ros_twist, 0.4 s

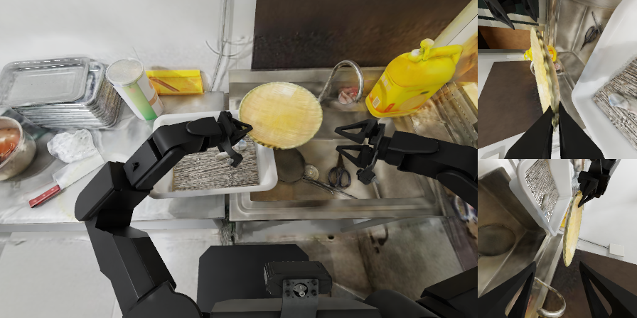R 410 -186 277, 51 74 -45, 25 37 89, 69. L 463 58 252, 40 -84 -37, -17 33 -93, 6. Camera 128 90 750, 43 -1 -90, -1 -100 1

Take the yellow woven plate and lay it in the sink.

right_twist: {linear: {x: 0.050, y: 0.073, z: -0.014}, angular: {x: -0.03, y: 0.02, z: 0.00}}
right_gripper: {position: 0.045}
left_twist: {linear: {x: 0.000, y: 0.000, z: 0.000}, angular: {x: 0.00, y: 0.00, z: 0.00}}
left_gripper: {position: 0.000}
